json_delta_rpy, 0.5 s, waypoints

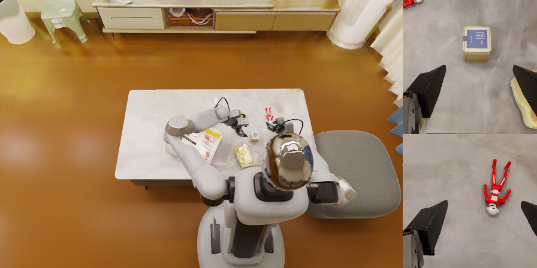R 598 -217 80, 80 22 -56, 26 -97 0, 78. L 506 -35 111, 0 -64 -77, -100 0 0, 74. Camera -263 254 1584, 45 0 -89, 0 -100 0

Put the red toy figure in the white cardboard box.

{"right": {"position": {"x": 18.8, "y": -11.7, "z": -9.6}, "rotation": {"roll": -0.1, "pitch": 0.3, "yaw": -15.1}}, "left": {"position": {"x": 0.5, "y": -1.1, "z": -13.6}, "rotation": {"roll": 0.1, "pitch": 0.1, "yaw": 0.2}}}
